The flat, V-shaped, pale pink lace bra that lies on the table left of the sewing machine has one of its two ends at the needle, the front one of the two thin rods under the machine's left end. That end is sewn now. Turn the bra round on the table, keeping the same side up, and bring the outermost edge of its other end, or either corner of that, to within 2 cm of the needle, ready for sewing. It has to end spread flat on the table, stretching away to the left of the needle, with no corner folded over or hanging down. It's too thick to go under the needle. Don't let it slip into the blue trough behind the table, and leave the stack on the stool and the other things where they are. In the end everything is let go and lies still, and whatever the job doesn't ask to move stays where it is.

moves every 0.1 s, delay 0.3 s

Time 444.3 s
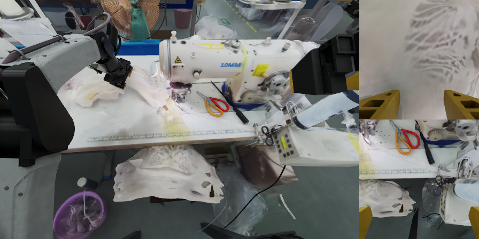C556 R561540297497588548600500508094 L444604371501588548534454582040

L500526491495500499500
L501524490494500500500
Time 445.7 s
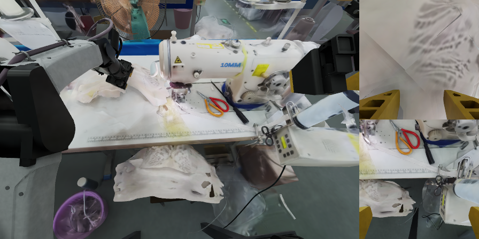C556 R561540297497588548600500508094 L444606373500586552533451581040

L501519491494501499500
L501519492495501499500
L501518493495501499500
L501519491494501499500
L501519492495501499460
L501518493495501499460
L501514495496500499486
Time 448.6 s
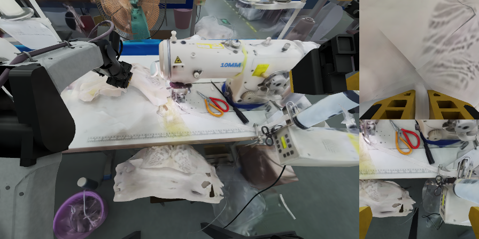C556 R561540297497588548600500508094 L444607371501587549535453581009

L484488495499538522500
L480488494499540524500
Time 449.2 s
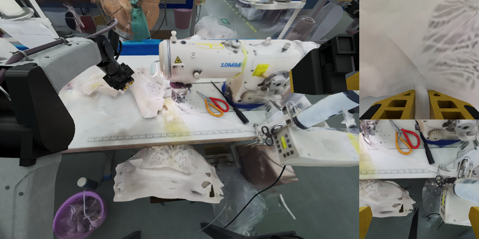C556 R561540297497588548600500508094 L446607366506591542574468559009

L469487493500542526500
L470487493500542525500
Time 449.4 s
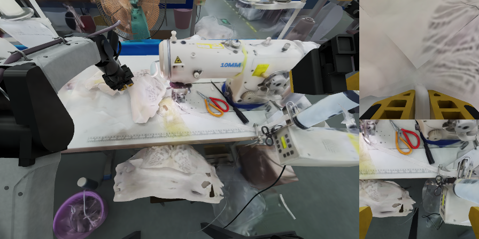C556 R561540297497588548600500508094 L445608364506592539587476543009

L472488492499542524500
L474488491498541523500
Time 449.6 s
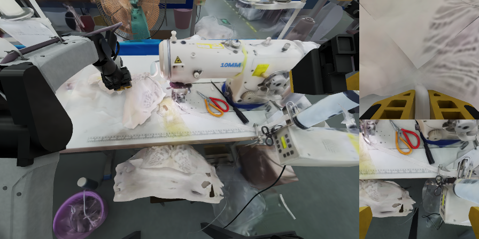C556 R561540297497588548600500508094 L444608363506593537596484524009

L477488491498541522500
L480488492499542521500
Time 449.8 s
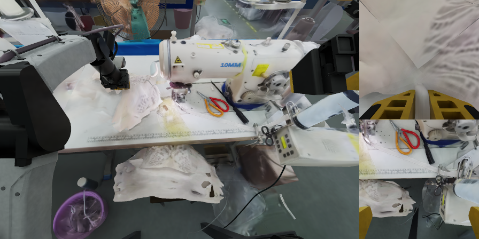C556 R561540297497588548600500508094 L442608361505593535600493504009

L482488492499542520500
L484489491498542519500
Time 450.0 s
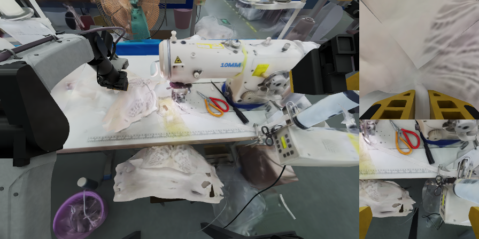C556 R561540297497588548600500508094 L441608360504594533599501483009

L486489491498543519500
L487490491498543518500
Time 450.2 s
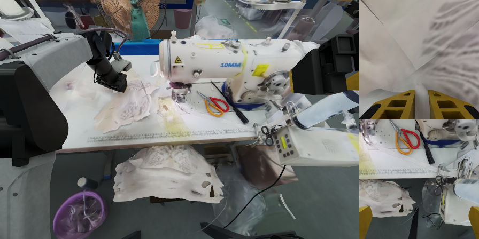C556 R561540297497588548600500508094 L439607359503595532593509463009

L488490491498543517500
L488490491498543517500
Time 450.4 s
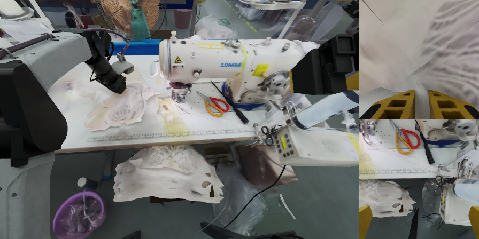C556 R561540297497588548600500508094 L439607357503595530582515445009

L488491491498544516500
L489492490497544516500
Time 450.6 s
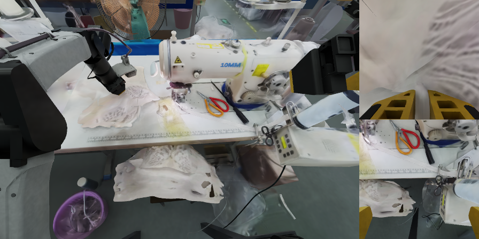C556 R561540297497588548600500508094 L438607356502596529568520429009

L489492490497544516500
L490493491497544515500
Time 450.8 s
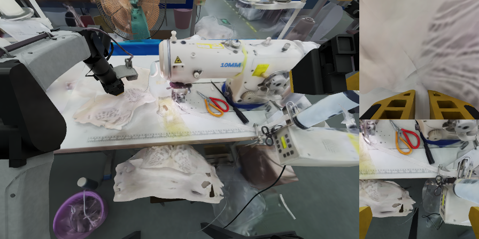C556 R561540297497588548600500508094 L438607355502596527550523417009

L492494492498543514500
L493494493498540513500
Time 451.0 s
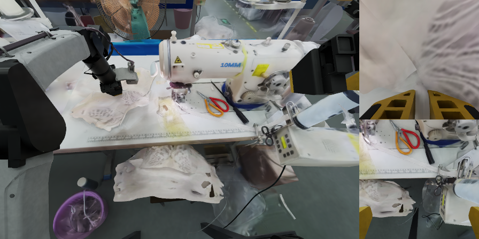C556 R561540297497588548600500508094 L438607354502597526530524408009

L494495493498535512500
L495496493498531511500
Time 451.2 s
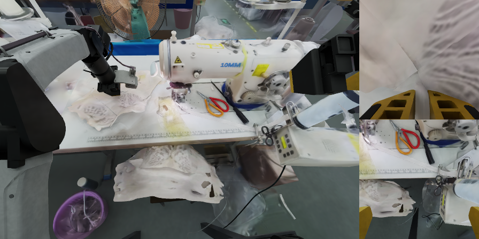C556 R561540297497588548600500508094 L438606354502597525509524403009

L496496494499526509500
L497493500501521507500
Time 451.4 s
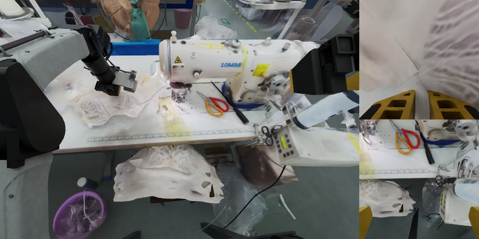C556 R561540297497588548600500508094 L438606353502597524490524403009

L497492500501516505500
L497492501501512504500
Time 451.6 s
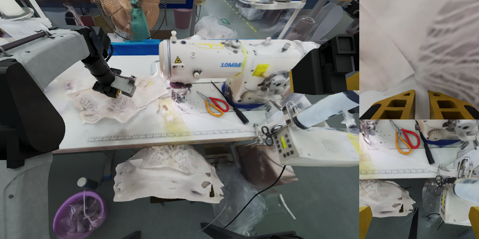C556 R561540297497588548600500508094 L437607351501598521475521405009

L497492501502508503500
L496492502502505503500
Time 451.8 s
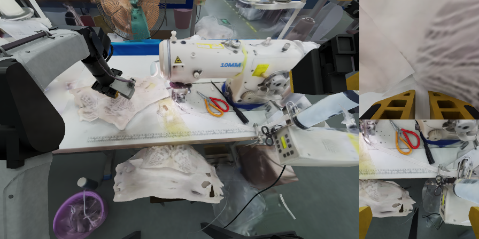C556 R561540297497588548600500508094 L437607351501598521466520408009

L496492502502503502500
L497492502502502502500
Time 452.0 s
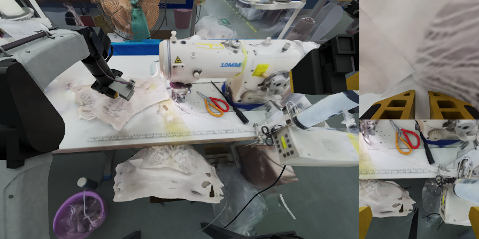C556 R561540297497588548600500508094 L437607351501598520461519410009

L497492502502501502500
L497492502
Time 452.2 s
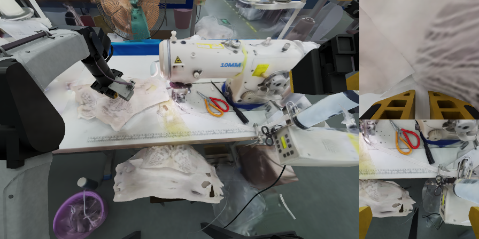C556 R561540297497588548600500508094 L437607351501598520460519410009

L497492502
L498492502
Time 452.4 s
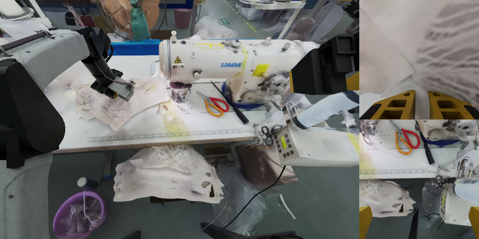C556 R561540297497588548600500508094 L437607351501598520459518411009

L498492502
L498492502
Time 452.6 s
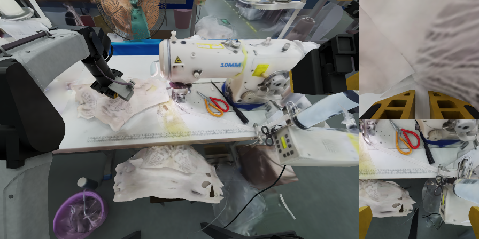C556 R561540297497588548600500508094 L437607351501598520458518411009

L498492502
L498492502
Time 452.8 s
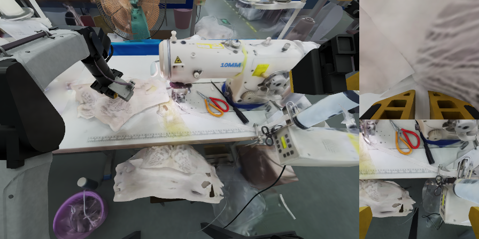C556 R561540297497588548600500508094 L437607351500598520458518411009

L499493502
L499493502
L500493502
L500493502
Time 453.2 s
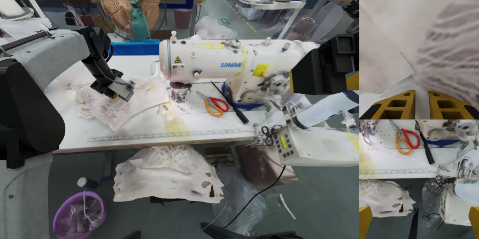C556 R561540297497588548600500508094 L437607351500598520458518411009

L501493502
L501494502
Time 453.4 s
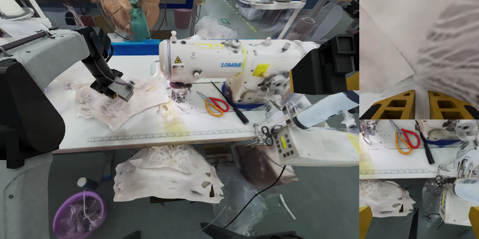C556 R561540297497588548600500508094 L436607351499598520458518411009

L501494502
L501494502
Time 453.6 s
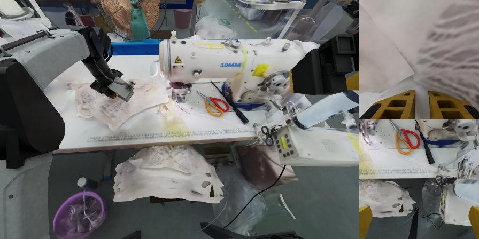C556 R561540297497588548600500508094 L436607351499598520458518411009

L501494502
L501494502
L501495502
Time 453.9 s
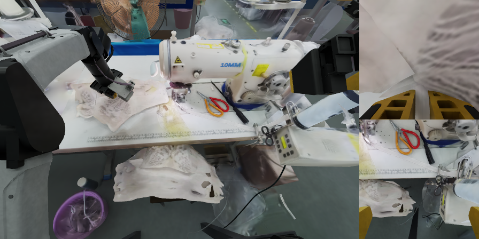C556 R561540297497588548600500508094 L436607351499598520458517411009

L501495502
L501496502
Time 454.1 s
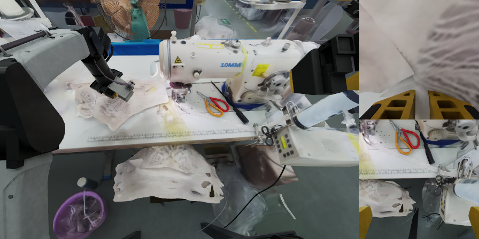C556 R561540297497588548600500508094 L436607351499598520458517411009

L501497502
L501497502
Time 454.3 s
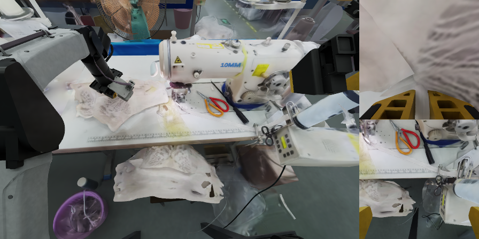C556 R561540297497588548600500508094 L436607351499598520458518411009

L501497502
L501497502
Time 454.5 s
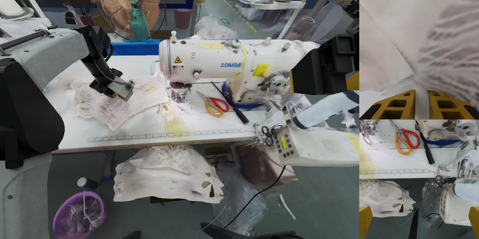C556 R561540297497588548600500508094 L436606351499598520458518411009

L501498501
hold
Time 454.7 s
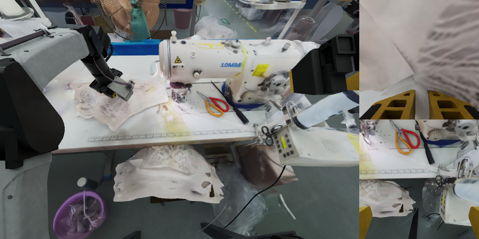C556 R561540297497588548600500508094 L436606351499598520458518411009

hold
hold
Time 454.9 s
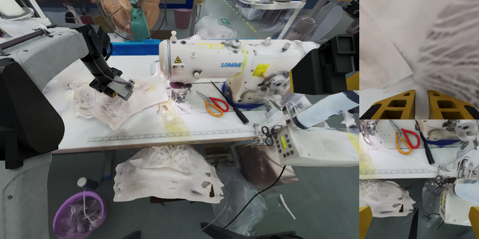C556 R561540297497588548600500508094 L436606351499598521458518411009

L504500497499500499500
L506500494498500499500
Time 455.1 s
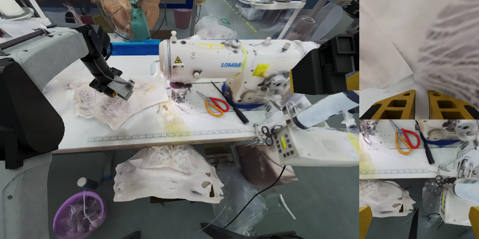C556 R561540297497588548600500508094 L436606351499598521458518411009

L507500492497500499500
L507502493497500499500
L509505493496500499500
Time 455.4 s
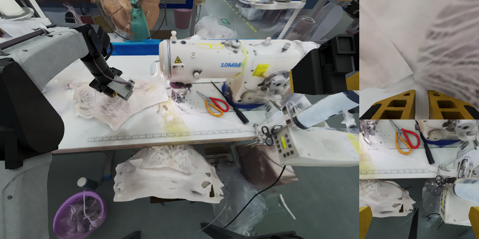C556 R561540297497588548600500508094 L436605351499598521458518411009

L510506492496500499500
L511505492496500499500
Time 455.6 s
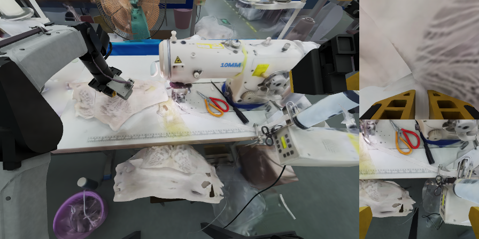C556 R561540297497588548600500508094 L436604350499598520458518411009

L511505492496500499500
L508505494497500499500
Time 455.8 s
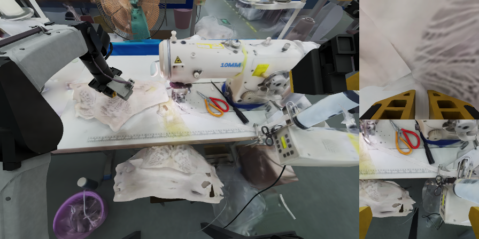C556 R561540297497588548600500508094 L437604349499598519457516411009

L506504497
L505504497
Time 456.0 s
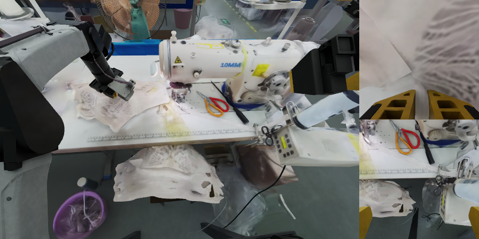C556 R561540297497588548600500508094 L438604348499599517457515411009

L505504497
L505504497
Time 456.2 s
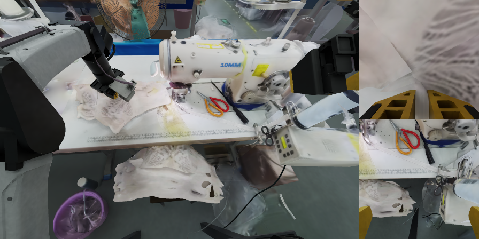C556 R561540297497588548600500508094 L439605348499599516457514411009

L504505497
L504505497
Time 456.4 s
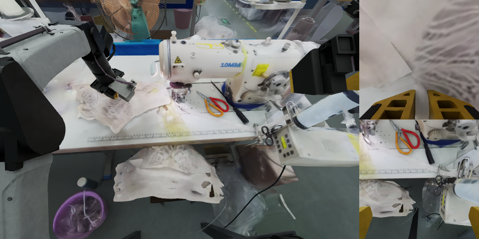C556 R561540297497588548600500508094 L439605348499599516457514411009

L503505497
L501505497
